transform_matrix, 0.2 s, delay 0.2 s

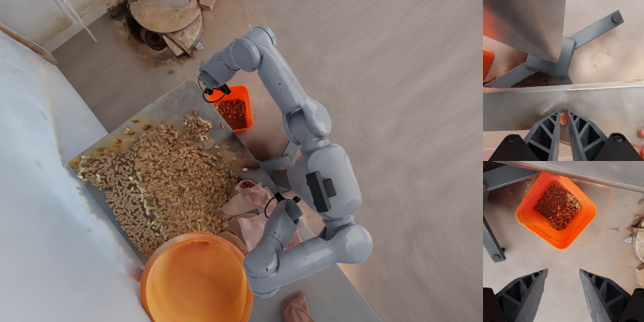R 215 -560 35, -12 -14 -98, 50 -86 6, 32. L 102 101 14, -9 -2 -100, -29 96 0, 7. Camera 248 -114 1255, -1 -4 -100, -95 30 0
right matrix: 0.856 0.502 -0.125 0.215 0.486 -0.863 -0.140 -0.560 -0.178 0.059 -0.982 0.035; gripper: 0.032
left matrix: -0.952 -0.294 -0.086 0.102 -0.293 0.956 -0.023 0.101 0.089 0.003 -0.996 0.014; gripper: 0.007

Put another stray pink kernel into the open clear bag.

right matrix: 0.856 0.501 -0.123 0.215 0.485 -0.863 -0.141 -0.560 -0.177 0.061 -0.982 0.035; gripper: 0.033
left matrix: -0.935 -0.310 -0.170 0.103 -0.314 0.949 -0.005 0.100 0.163 0.049 -0.985 0.049; gripper: 0.000
